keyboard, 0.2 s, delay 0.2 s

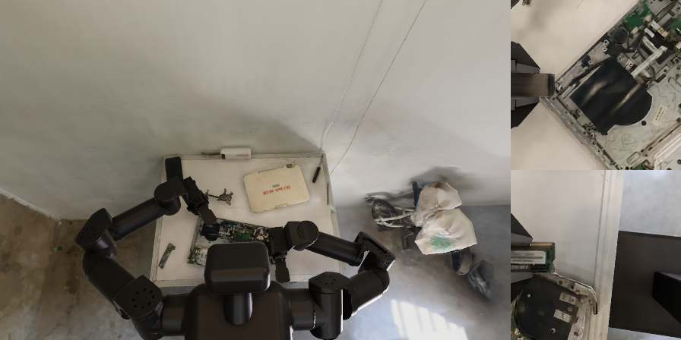R 92 1203 211, -2 100 -3, -99 -2 -15, 28. L -215 1204 399, 2 100 -2, -81 1 -58, 23. Camera 1266, 1 90 44, 100 -2 0

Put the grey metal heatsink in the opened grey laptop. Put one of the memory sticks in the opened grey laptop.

R> a13 f1 s3 q4 x28 L> d5 f1 s9 e8 x23
